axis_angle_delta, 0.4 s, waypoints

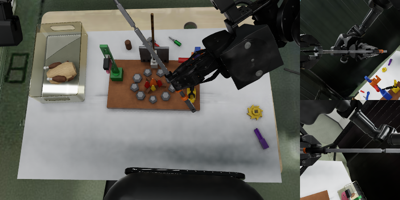R 333 -16 305, -44 84 -31, 75 15 -65, 12. L 448 113 469, -3 -97 -26, 75 15 -64, 20. Camera 137 8 821, 29 6 -96, 1 -100 -6

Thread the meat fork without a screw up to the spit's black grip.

right position: 0.0 0.0 0.0; gripper: 0.0
left position: -5.4 -5.5 -7.5; rotation: 0.85 0.51 -0.14 0.2; gripper: 1.5
